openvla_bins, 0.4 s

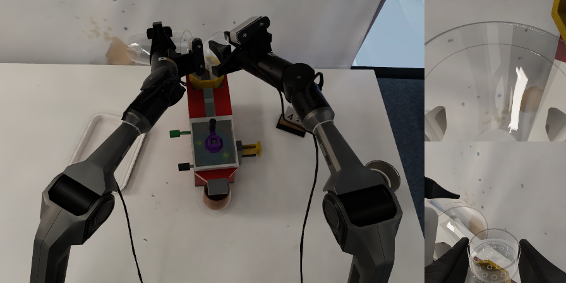R 21 -229 743, -65 -53 54, 75 -57 35, 39. L -120 -230 810, -13 -56 81, 9 81 58, 85. Camera 854, 1 -50 -86

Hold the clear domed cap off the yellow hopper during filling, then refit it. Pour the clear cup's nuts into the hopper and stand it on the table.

112 136 138 132 127 128 84 71 167 122 106 168 74 179
